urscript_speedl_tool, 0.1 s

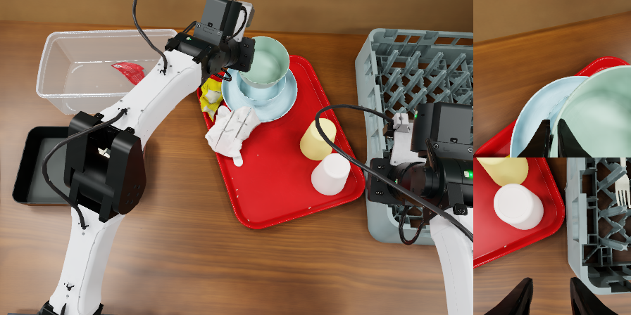R 250 610 225, 5 93 36, 99 -1 -12, 28. L 9 682 566, 34 70 63, 92 -11 -37, 7. Camera 817, 0 91 41, 100 0 0

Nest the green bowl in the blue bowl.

speedl(in_tool([0.000, 0.000, 0.000, 0.00, 0.00, 0.00]), a=5) # right
rq_move(180) # right
speedl(in_tool([-0.030, 0.003, 0.057, -0.01, 0.09, 0.00]), a=5) # left
rq_move(252) # left
